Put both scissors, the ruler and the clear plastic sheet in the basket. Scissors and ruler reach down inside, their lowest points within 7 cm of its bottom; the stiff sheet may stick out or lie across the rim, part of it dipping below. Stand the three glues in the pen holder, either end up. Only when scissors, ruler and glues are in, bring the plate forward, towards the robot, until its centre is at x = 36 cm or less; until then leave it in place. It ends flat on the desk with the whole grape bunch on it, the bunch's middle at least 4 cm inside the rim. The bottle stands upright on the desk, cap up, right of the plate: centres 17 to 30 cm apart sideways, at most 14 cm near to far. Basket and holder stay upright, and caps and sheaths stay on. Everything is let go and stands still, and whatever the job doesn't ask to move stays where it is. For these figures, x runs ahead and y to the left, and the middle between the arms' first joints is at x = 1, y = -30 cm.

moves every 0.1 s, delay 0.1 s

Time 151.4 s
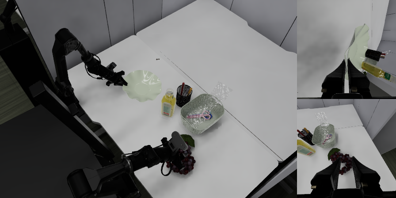C555 R538757360566565538548502412032 L468798481572570499570428502005

L477491484500505494496
L482491487500505494496
L488495490500503495496
L492498494501502495496
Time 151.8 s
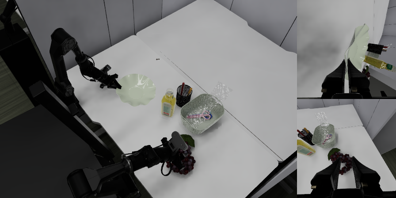C555 R538757360566565538548502412032 L460798475572569494569428497005

L494500496501501495496
L496501498500500495496
L497501499499498496496
L497501500499498497496
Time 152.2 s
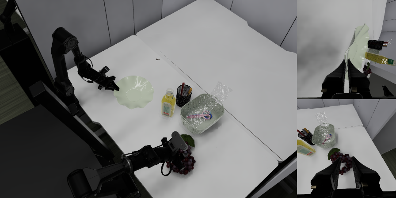C555 R538757360566565538548502412032 L457799473574567491567426493005

L496502500499498498496
L495503500
L495504499
L496503500
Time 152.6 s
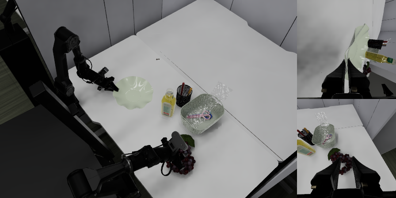C555 R538757360566565538548502412032 L456800472575566491565424493005

L497502501
L497502502
L497501502
L497501502499498500526
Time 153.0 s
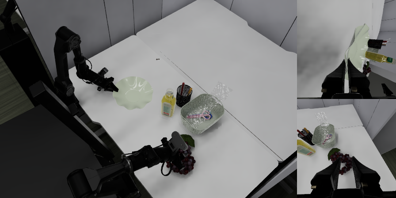C555 R538757360566565538548502412032 L456800472576565491564424493005

L497501502499498500526
L499500502500498500518
L502497503
L503497503
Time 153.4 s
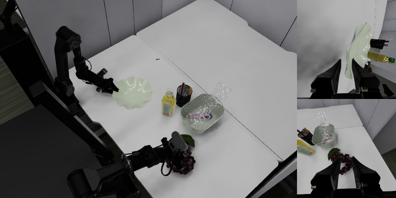C555 R538757360566565538548502412032 L455802471574566490566425494030

L503497503
L502497503
L502497502
L502497502
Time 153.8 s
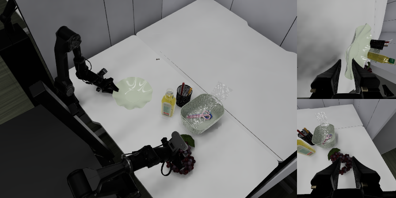C555 R538757360566565538548502412032 L455801472574566491566425494030

L502497501
L502498501
L502499500
L501499500
hold
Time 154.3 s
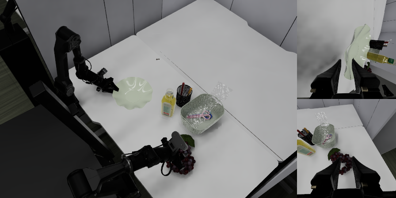C555 R538757360566565538548502412032 L455801472575566492566425494030

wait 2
R501504502496497501505 L489490503500499499500
R502507503491493502505 L479480506500498499500
R502506503492493501500 L480484503
R503508505488490502507 L484487509501495501500
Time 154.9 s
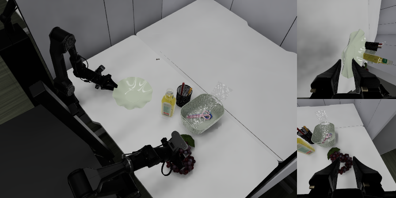C555 R538758360564567537551499414036 L453796475578563495563422495030

R504511507486487503507 L489486521505489500500
R505513509483484503510 L492483532506483498500
R505514510482482503507 L495483537506481497500
R505514510483482504510 L496483540505480496500
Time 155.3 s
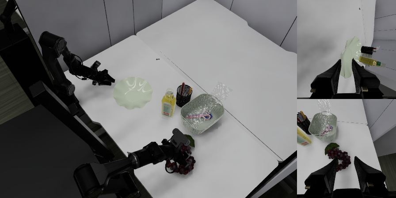C555 R540761361559573535561489421045 L450790479579561504561421497030

R504514510483482504507 L497482542505480495500
R502510508488487503500 L498487533503486497500
R502510508488486503507 L499486533503487497500
R503512508486484503507 L499485535503486496500
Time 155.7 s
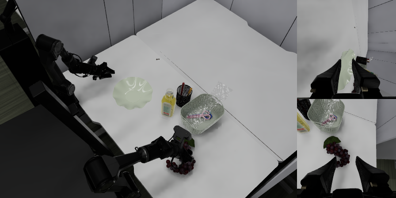C555 R541766363548582530575479437056 L450784491580555524555417506030

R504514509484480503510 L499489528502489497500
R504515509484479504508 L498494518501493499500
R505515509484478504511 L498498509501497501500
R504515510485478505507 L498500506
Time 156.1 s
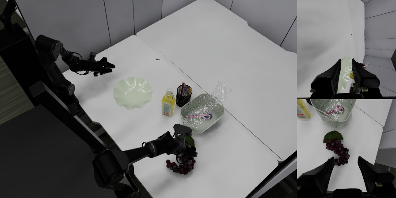C555 R543770366540588525586474457069 L450781498580551532551415509030

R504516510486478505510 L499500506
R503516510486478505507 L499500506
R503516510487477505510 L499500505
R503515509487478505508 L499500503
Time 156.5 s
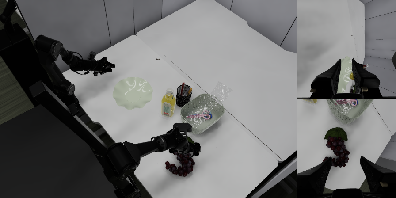C555 R544775368529593520595474482082 L450781499579552533552415509030

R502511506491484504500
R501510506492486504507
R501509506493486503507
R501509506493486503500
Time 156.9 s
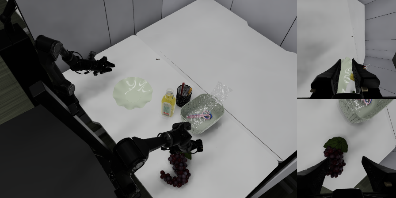C555 R546779370522596515597477501092 L450781499578552534552415509030

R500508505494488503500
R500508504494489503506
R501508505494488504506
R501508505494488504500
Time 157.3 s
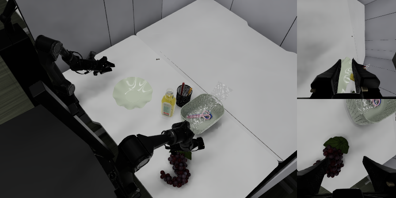C555 R546781371518598513597480514098 L450781499578552534552415509030

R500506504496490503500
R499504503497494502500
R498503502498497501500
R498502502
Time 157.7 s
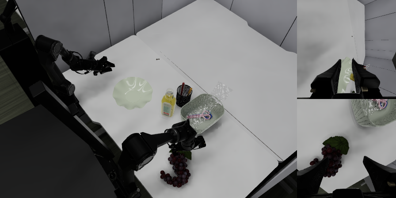C555 R547782372516598511596482523099 L450781500578552534552415510030

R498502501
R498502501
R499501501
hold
